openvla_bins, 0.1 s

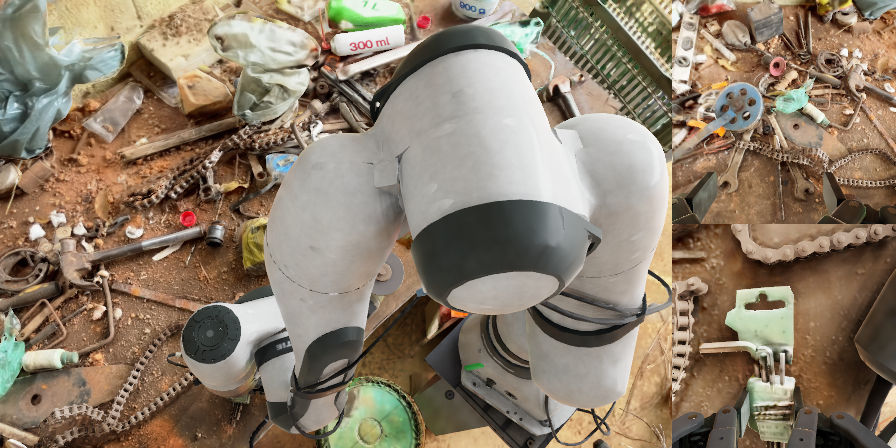R -165 285 913, -6 45 89, 97 22 -5, 39. L -462 282 502, -31 5 95, 70 -66 27, 89. Camera 970, 0 -41 -91

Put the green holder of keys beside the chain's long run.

128 128 128 128 128 128 0 128 128 128 128 128 128 254
